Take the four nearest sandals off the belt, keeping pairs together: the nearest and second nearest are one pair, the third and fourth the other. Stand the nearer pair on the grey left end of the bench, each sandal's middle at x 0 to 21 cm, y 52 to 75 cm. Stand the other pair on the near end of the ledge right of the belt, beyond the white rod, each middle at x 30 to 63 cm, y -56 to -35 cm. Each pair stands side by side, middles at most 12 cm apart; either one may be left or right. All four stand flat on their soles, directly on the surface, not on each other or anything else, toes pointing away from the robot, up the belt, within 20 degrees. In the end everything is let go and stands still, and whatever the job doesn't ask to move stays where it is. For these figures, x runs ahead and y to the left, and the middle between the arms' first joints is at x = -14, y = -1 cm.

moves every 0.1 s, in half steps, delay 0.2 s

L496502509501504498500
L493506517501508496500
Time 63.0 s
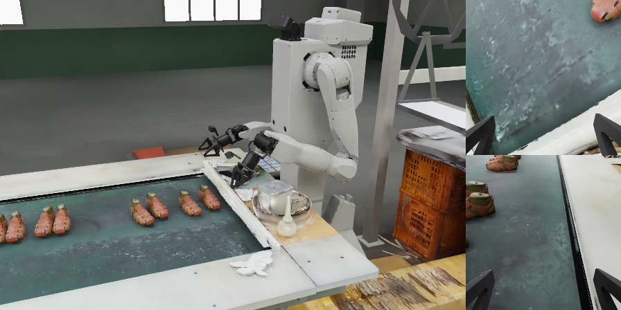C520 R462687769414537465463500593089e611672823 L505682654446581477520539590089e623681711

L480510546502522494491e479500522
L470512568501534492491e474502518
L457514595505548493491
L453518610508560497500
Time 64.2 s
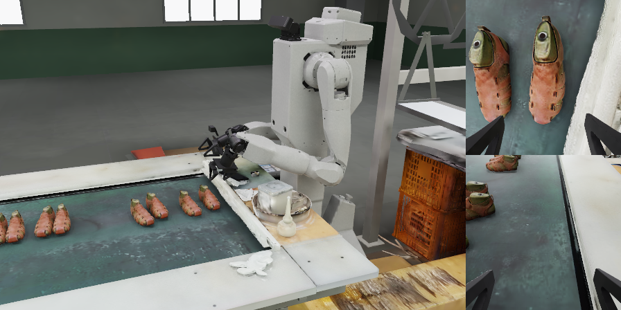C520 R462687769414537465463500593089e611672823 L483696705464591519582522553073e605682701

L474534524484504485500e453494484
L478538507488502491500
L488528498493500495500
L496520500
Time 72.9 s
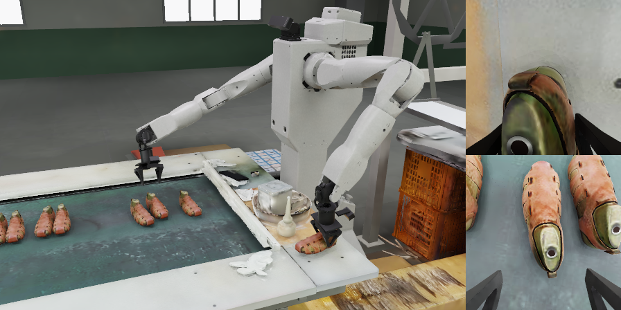C520 R411703701519588456414493449074e478631797 L588709596507598520537516409054e646568604

L511504504
L507502503
hold
hold
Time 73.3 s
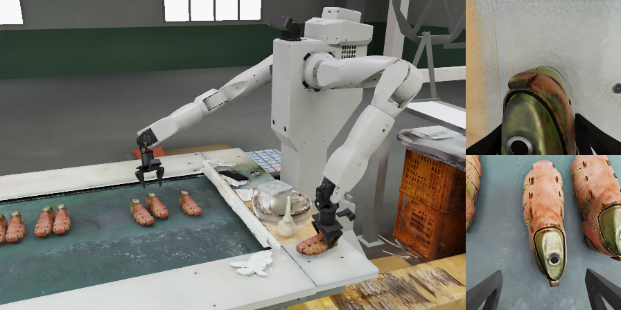C520 R412704701519588457414494449074e478632796 L589710596508598521537516409054e645568603

R505518491494498504500 L500508500500500500504
R508532484486496508500 L500518500
R516550481489496506500 L499516502500500500521
R521560478492496503500 L499510504500500500521
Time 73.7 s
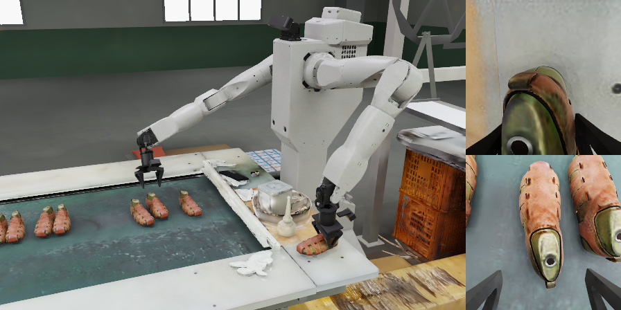C520 R411705699516586452415487448074e479633795 L589710595508598520538516409054e645568603

R519558473 L499478504502500501515
R516546470 L501456503
R511530476 L502458501
R508520484 L504462489e487452501
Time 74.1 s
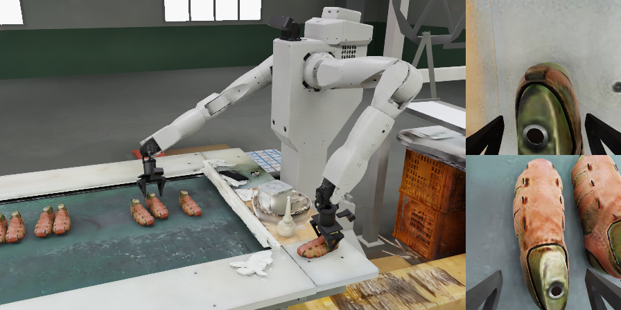C520 R414716695516585450416485448074e482636791 L589708597507597522538518409074e644566603

R504516489 L501468496e483456500
R504516495 L509472505
R503516497 L522480504
R503512497 L513484501
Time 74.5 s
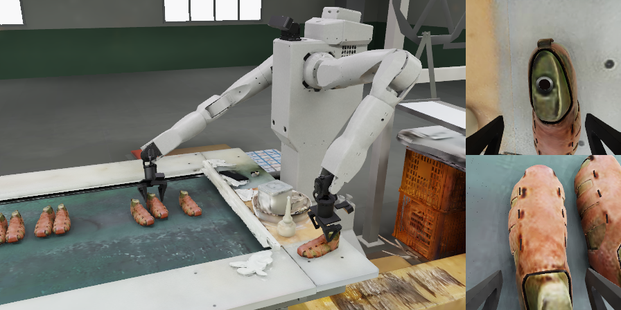C520 R415719692516585449416484447074e483637786 L587700595506598521537517409074e643558604

R505510493 L506486502
R505510493 L505488504
R504510495 L505488504e481476499
R503510497 L503488503e477472500
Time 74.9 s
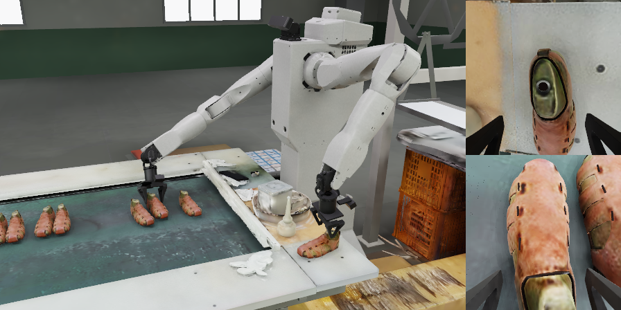C520 R415721691516585449416484448074e484638785 L588697594507598521537517409074e641553605

R503508499 L510492502
R503506499500500500460 L514498501
R503504499500500500460 L511504504
R502504501500500500460 L506506507
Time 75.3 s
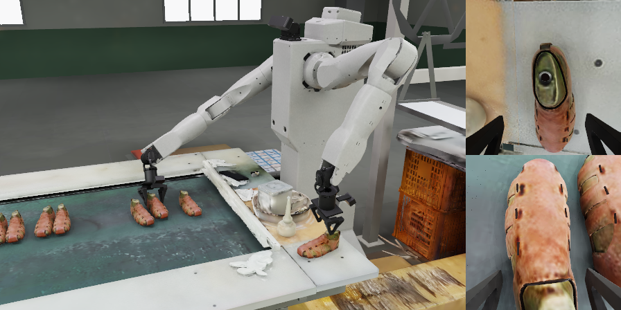C520 R415722691516585449416484448060e484638783 L587694594506598520537516409074e639549605

R500504500500500500460 L506506507
R500504500500500500460 L506506507
R500504500500500500460 L505504504
L501502503
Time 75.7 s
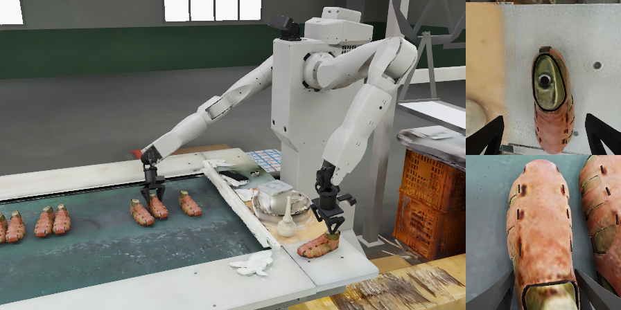C520 R415722691517585450416485447054e484638783 L588694594507598521537517409074e639549605

L502502501
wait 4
R500496500 L492496503500498500500
R501488498 L486494508500496500500
R499466502 L465486523500488500500
R502444501 L443478531498482499500
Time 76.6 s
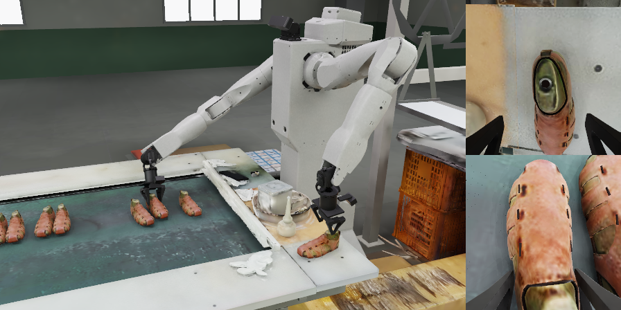C520 R415722691516585450417485447054e484638785 L588694595507598521539517409074e639549605

R496424509494504500490 L408474544499474504500e485504494
R489408517491508501490 L391478550500468506500e482516491
R487410527491510501490 L388490555502464507500
R491424539493510502490 L393500555502464505500
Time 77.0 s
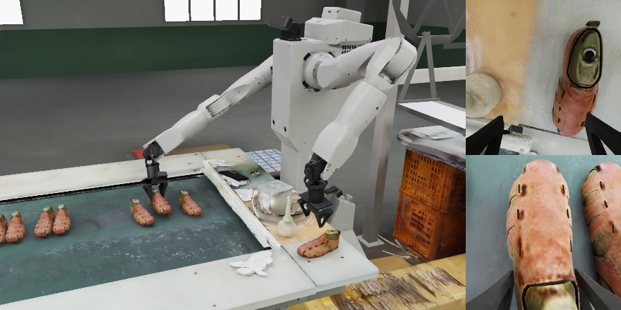C520 R418711692516585449416485449054e482637794 L570688601500598519555516418074e638552604

R497438546492512499490 L394506553503468508500
R499446551492516499490 L400506547503472510500
R498458561492518499490 L420510535500474506500
R499466568492518499490 L429512535502476505500
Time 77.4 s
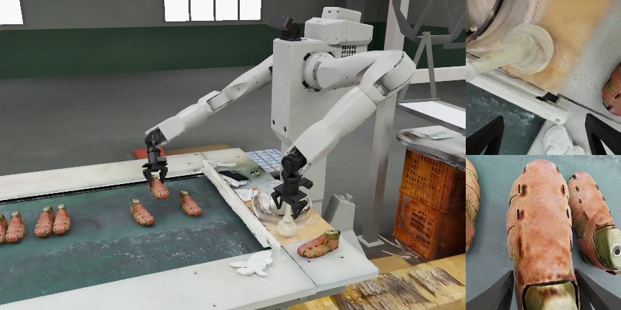C520 R417700700511583445412483457054e481636810 L549687609492598517572518433074e638565602

R500474577494520500490e527514592 L435512535502480505500
R500480584494522500490e533514592 L438512534504482506500
R503486587494524500490 L442508529502484505500
R505494558499514497490 L457504518502488505500
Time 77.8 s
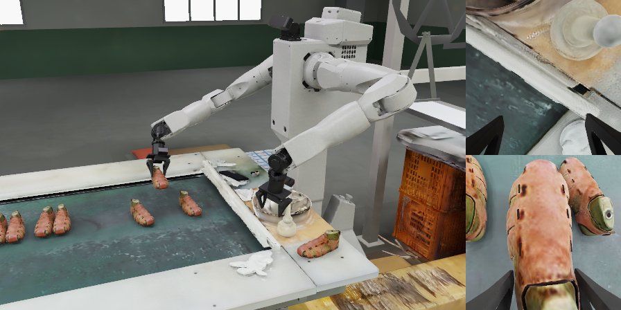C520 R417695713502580441406481471054e485638826 L537690615488598515581519444074e639583602

R502490561499516497490 L452500518502488505500
R497480569496524500490 L447500516500486504500
R505478588493528497490 L431498523502482507500
R496494614500532496490 L429500533504484506500
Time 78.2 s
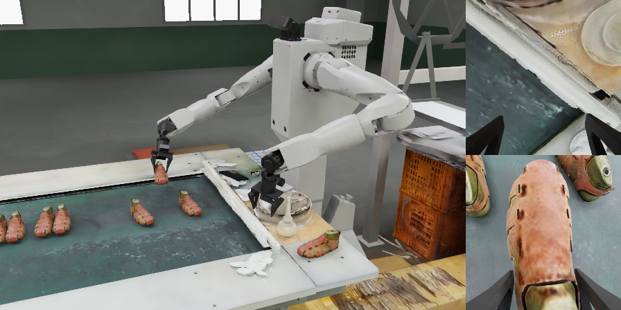C520 R418694725495579439403482484054e491638841 L530691617486598513586518452074e639600604

R494496616501532496490 L433500530502484505500
R500494605500532496490 L428498530502482505500
R501484597498532495490e549496568 L430498531503482503500e457594533
R498484594500532494490e547494561 L428498536506482502500e448592535
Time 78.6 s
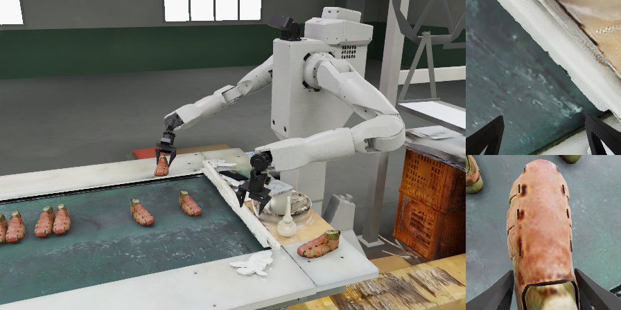C520 R417694748483580443401485507054e500637856 L518692622483598512590521463074e634618609

R502492593500532494490 L428500541506482500500
R504494589498530493490 L422496545508482501500
R499490592500530494490 L421496549508480501500
R494488588500530496490 L421496555510478497500
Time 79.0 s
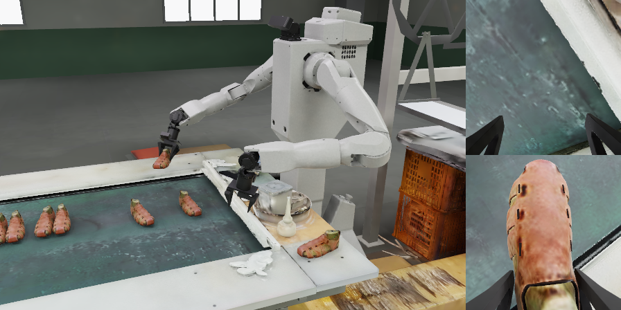C520 R417693765474581448405489530053e508636867 L506693629483598513595520476074e624634615

R496486582499530497490 L420496561510478495500
R499490579499530497490 L416494573515476495500
R501494580500528496490 L416492579516476493500
R500496577499528497490 L414494589516472491500
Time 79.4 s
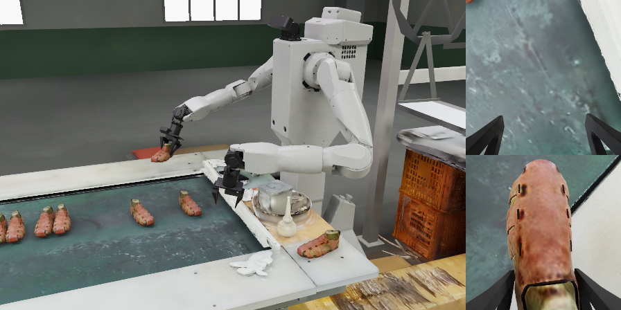C520 R415691782465582455414491551053e516633876 L493694640485597517598516494074e609646623

R496496578498528499490 L411494596514470491500
R495498580500530500490e529470537 L408494604513468488500e391526548
R499504581500530500490e524468537 L405494607511464487500e388514547
R494506588502534501490 L403492602508462486500
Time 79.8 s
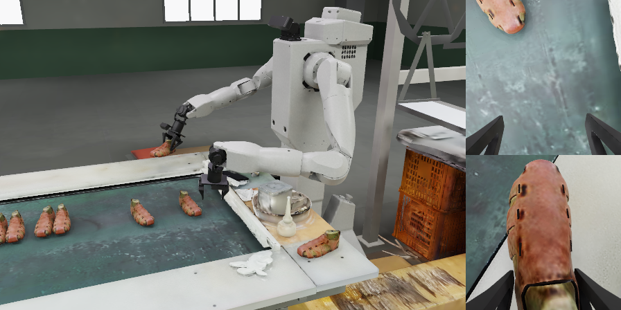C520 R414692797457583463427493568053e523631882 L479696658489597523598507517074e591654633

R487512594503538503490 L399492600506462485500
R494542581506536500490 L405500601504466484500
R502570567508532497490e517518496 L412508601504466484500e394496564
R505568532504522495490e502516490 L428516586502474488500e414492555
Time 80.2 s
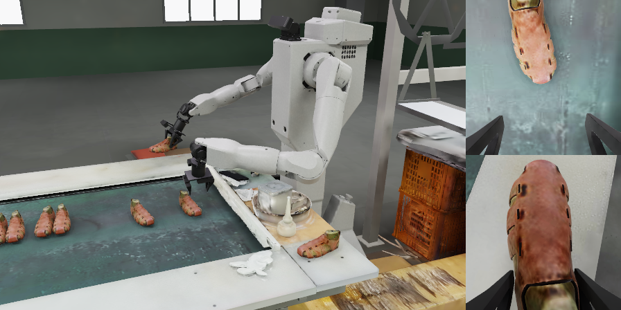C520 R411694816448583480447488584053e528630886 L462698676495597525590494543074e572657644

R498544510503512497490 L439516562502480490500
R478504500500506504490 L458518535500486494500
R471488497500504506490 L473522520499492497500
R482490497e481482504 L487516510
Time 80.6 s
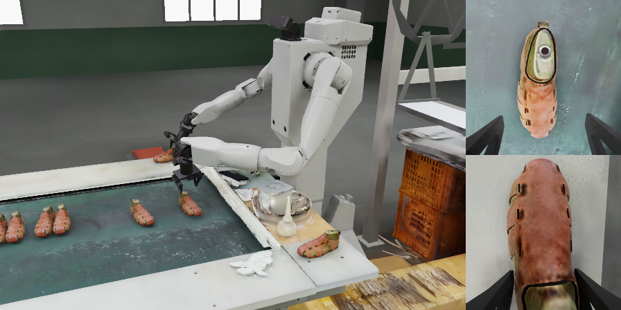C520 R415709821451586488456487589053e529633884 L452703691500596526582485556074e559657654

R486490497e480474507 L494510504
R486480499 L497502501
R487482499
R488486498
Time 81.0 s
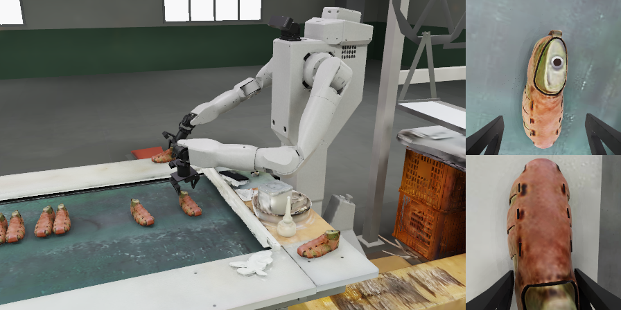C520 R414710821450586489457486589053e527632884 L450705691499597526581485557074e557657656

R488486498
R490486498
R490486498
R493490497
R494492498
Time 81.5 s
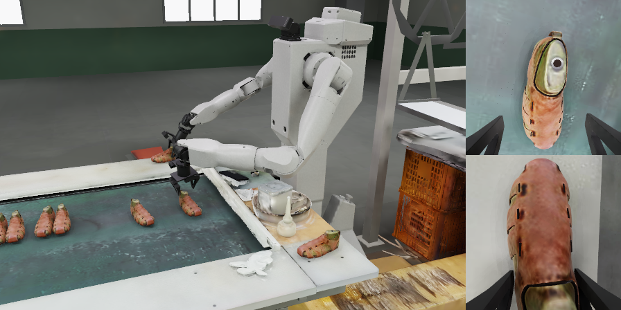C520 R413709821450586489457487589053e527632884 L450705692499597526581486557074e557657656

R496494499
hold
hold
hold
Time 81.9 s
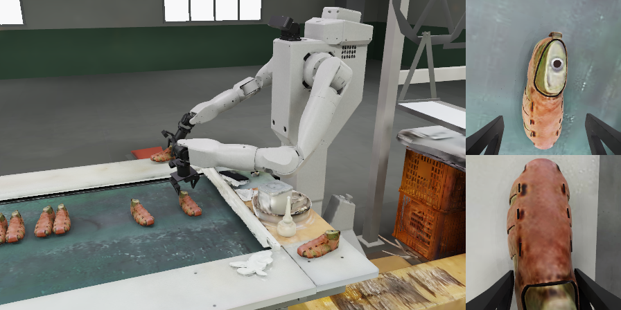C520 R413708821449585488457487589053e527632884 L450705692499597526581486557074e556657657

R500508500500500500504 L500518506494502500500
R500518500 L502534511486504499500
R500516500500500500521 L504546519487504499500
R503512499500500500521 L500546522494502500500
R509482499501500498515e490468515 L497548514
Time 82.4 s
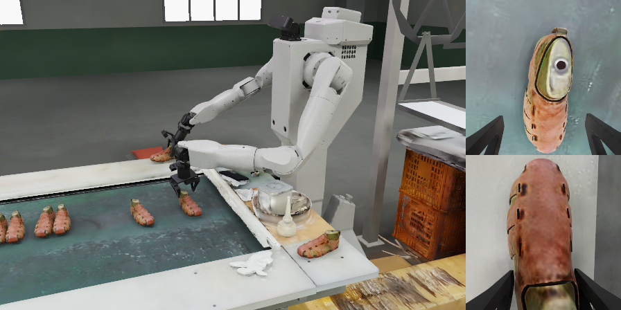C520 R412709821448585489457486589059e526631885 L451711694500598518582490556074e556658658

R519466501e490452526 L501550509
R514466508 L505534508
R505468515 L504522506
R518486509 L501514503e504512523
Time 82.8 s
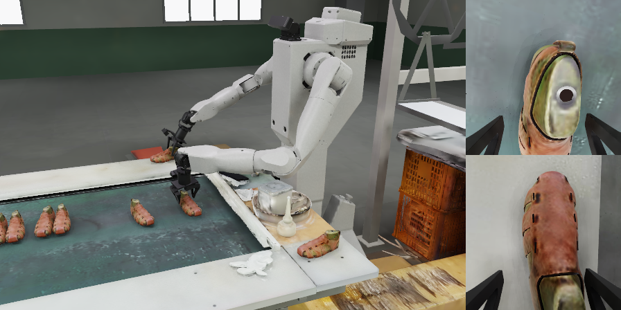C520 R412701820447584487457486589073e525626887 L451719695500599517582490557074e556660663

R525494501502498494500 L499514502e503512525
R524500505502500494500e494466515 L505516510
R521504506502500494500e492466514 L506516511
R513496510 L504512506
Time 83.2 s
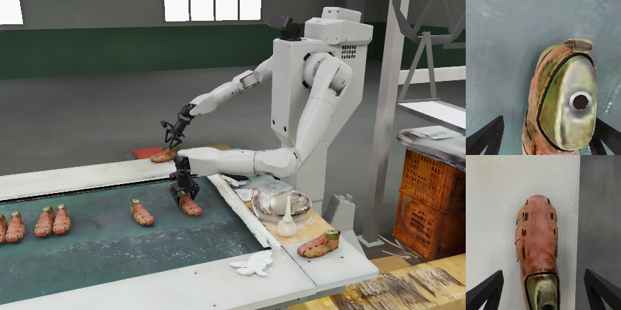C520 R413696820447584488458486590073e525621889 L450721695499599517581491557074e556662666

R502486505 L501508503
R509494504 L501508503
R514502503 L501508503e504508519
R516508504500500494500e495480507 L503508503e503510520
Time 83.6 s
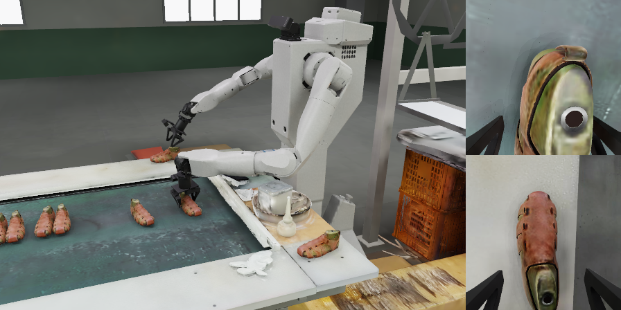C520 R413692821446583488458485589073e524616891 L450723696499599517582491557074e557663668

R515514506502500494500e494482504 L505508508501500498460
R508510507 L505504508501500498460
R505506504 L499502502500500500460
R508512501 L498502499499500502460
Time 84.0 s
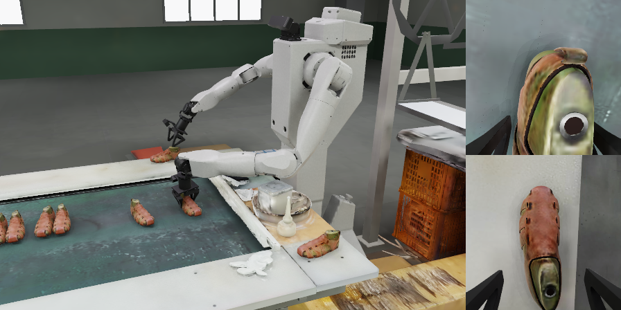C520 R414692821448584488457486589073e523614892 L451723696500598518582490557056e557664669

R511516504 L498502499499500502460
R509512504 L498502499500500500460
R506508502
R504506501
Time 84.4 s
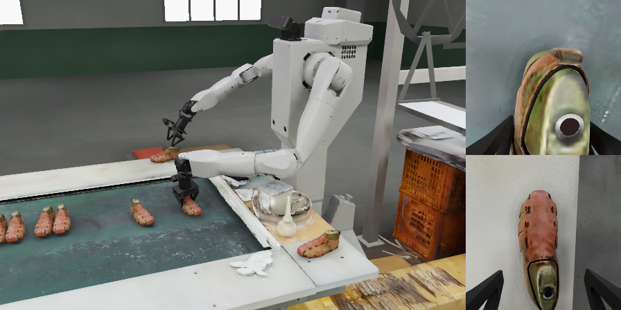C520 R414692821448584488457486589073e523613892 L451724696500598518581489557056e557664670

R504504501
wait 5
R500500496 L499490497
R499496491500496500500 L500480500
R497486475501492503509 L505444493501504503490
R495480464500488504509 L510410491503508503490
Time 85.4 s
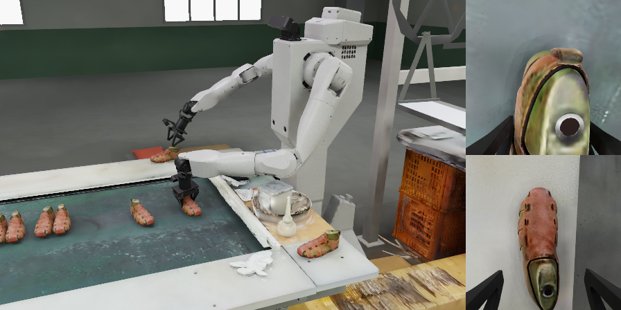C520 R414692821448585489457485589073e523614892 L451723696500599517582490557056e558663668

R490472443500484506509 L517388466503518510490
R489472434500482506505 L523386436500524517490
R490476427497482507507e477512482 L539410421501528515490
R491478424497482507505e476510480 L550438414500528511490
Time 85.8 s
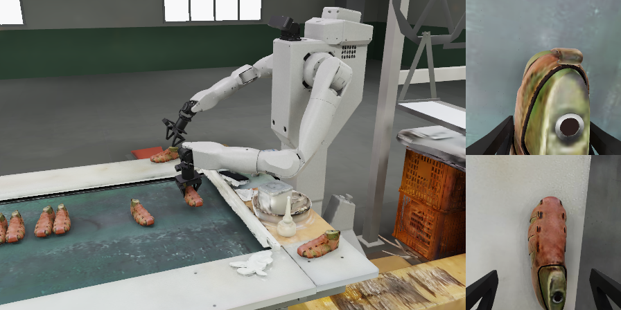C520 R414689813447584486449482584085e521615890 L455706695497598519589494546056e562661659

R486476426498482510500 L557462415500526506490
R479472421498482512500 L564476418499526504490
R485484421496482511500 L564482413497524503490e562460412
R492496420495482507500 L563484409495524502490e561450408
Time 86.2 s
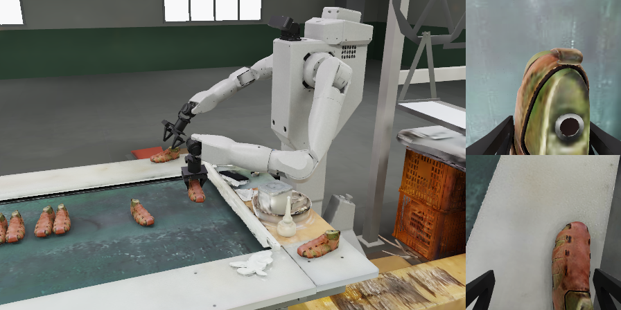C520 R412687800445581479440479577089e517619886 L464697680494598520596500528056e572657645

R492500420497482507500 L560478395495524502490e561444410
R487496418496482509500 L559474386492524503490
R484494421496484509500e469518464 L558476383490524503490
R485496423497484507500e467516464 L561480393493524502490
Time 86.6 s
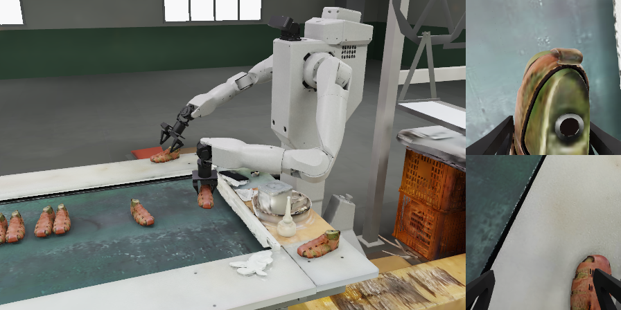C520 R413689785445578471431477569089e513625880 L477696664497598520599501511056e584650631

R482492424499484508500 L566486397494524498490e562436434
R478488425498484510500 L567486393493524497490e562430434
R484494425500484506500 L568478380488526498490
R490500427500484504500 L564468375487526501490
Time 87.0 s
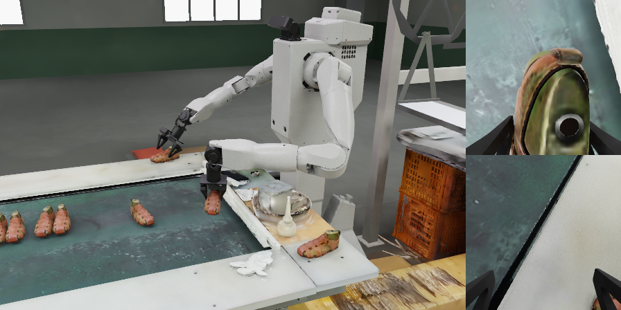C520 R411690772445576465425473561089e508629873 L489696646500599517600501492056e595641620

R488498427502484505500 L566470380487526499490
R485496428502482505500 L575478390489528496490
R484494430502482505500e463500458 L581482396489528496490
R484492431502482507500e462496460 L582478399488526498490e570420463
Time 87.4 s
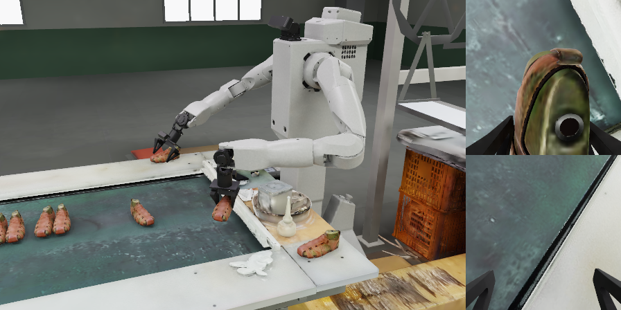C520 R410692759448576461419471551089e503632866 L501691624502600509596500473056e607628610

R482488431500480506500 L586478405489526496490e571416467
R481488428500480506500 L588476405489526496490
R481490426502478507500 L591478415491524496490
R487494424502474507500 L595484421491524496490
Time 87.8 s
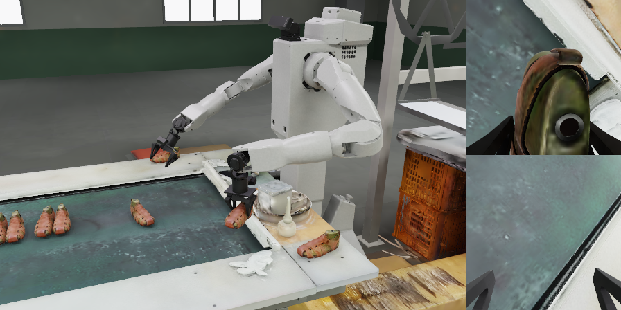C520 R409694747452576456414468539089e497633858 L516690608505600503589498454056e620615605

R489494418500472506500 L601488428490524494490
R484490419500470506500 L604490431490522492490
R483488416497468507500 L606490436492522493490
R482488414497466507500 L608490437491524495490
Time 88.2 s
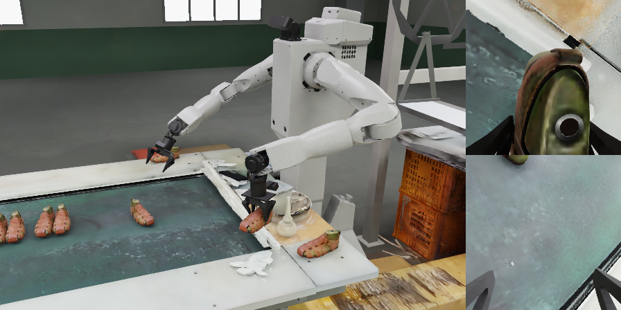C520 R408696733459575448409465521089e490633848 L533689596506600499580494440056e632598602

R485492417497466507500 L617490436490524492490
R488494420497468507500 L623492436490524492490
R488494425496470505500 L630498437491526490490
R491498430496470505500 L636500437493528491490
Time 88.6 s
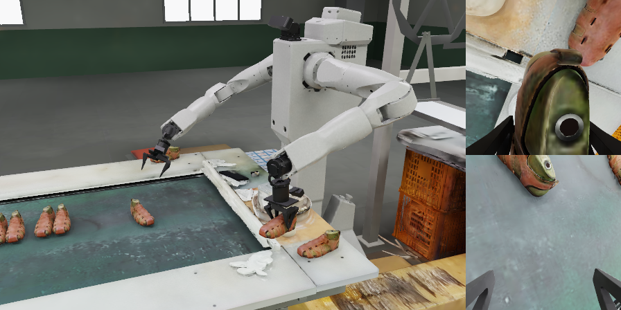C520 R406696718469573439408461500089e485632837 L553690587507600495568492427056e642580602

R489498435496472505500e484506436 L641512441495528490490e514396514
R492502439496474505500e489508435 L640518443495526490490e502410511
R495508442497478503500 L635544451500530489490e493444506
R498514445497480501500 L648566455502530484490e491474501
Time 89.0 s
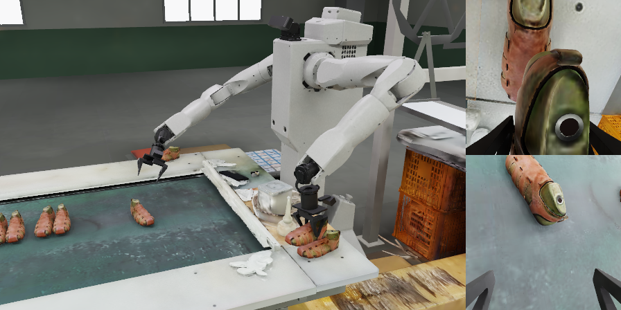C520 R404698707480570432410459484089e481633826 L575693579508599493553490416056e646565604

R496512455497486501500 L618568466505520482490
R493510463499490502500 L562558483506510490490
R497510475499492502500 L507534492
R495508485 L493522497502504501490
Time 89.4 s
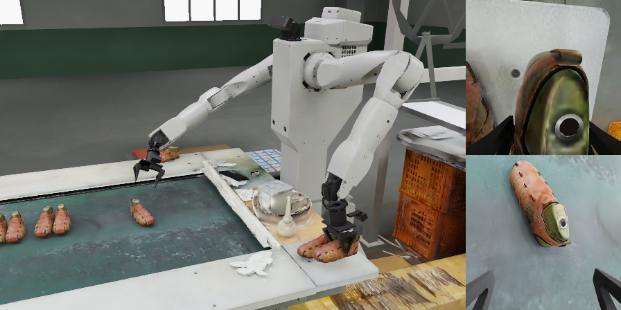C520 R404702698487569429413458475089e480634816 L599706573518598495539489409056e645562604

R497502490 L501510498
R496500494 L503500486
R498496495 L501494486
R500496496 L501494487e491492496
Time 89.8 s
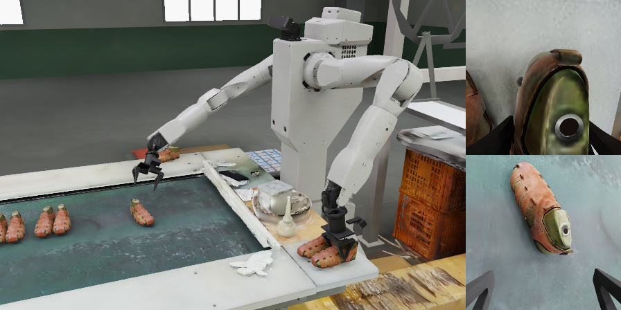C520 R404703697488569429413458474089e480634813 L597710575516599498537492408056e645567603

R499496497 L500494489e491492496
R499496497 L505494491
R499496497 L505494491
R498496499 L494494493
